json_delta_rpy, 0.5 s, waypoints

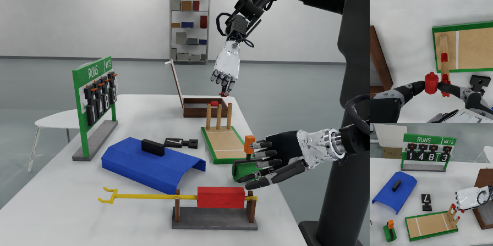R 391 -98 133, 20 -7 -98, -8 99 -9, 14, tips -1 108 196, -2 157 203, -11 117 143, -31 122 144, -48 130 145. L 355 354 83, 79 32 -52, 9 -90 -42, 69, tips 25 85 198, 27 179 208, 31 119 145, 49 121 142, 66 128 140. Camera 427 808 370, 10 -93 -36, -99 -11 1

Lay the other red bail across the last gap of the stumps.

{"right": {"position": {"x": -6.8, "y": 14.0, "z": -4.7}, "rotation": {"roll": -0.9, "pitch": 0.5, "yaw": 6.3}, "grip": 0.05, "thumb": {"thumb_x": 0.0, "thumb_y": -0.7, "thumb_z": 0.1}, "index": {"index_x": 0.0, "index_y": 0.7, "index_z": 0.2}, "ring": {"ring_x": 0.0, "ring_y": 0.0, "ring_z": -0.1}}, "left": {"position": {"x": 0.2, "y": 0.1, "z": 0.1}, "grip": 0.75, "thumb": {"thumb_x": 0.0, "thumb_y": 0.2, "thumb_z": 0.0}, "index": {"index_x": 0.0, "index_y": -0.3, "index_z": 0.0}, "little": {"little_x": 0.0, "little_y": 0.0, "little_z": -0.1}}}
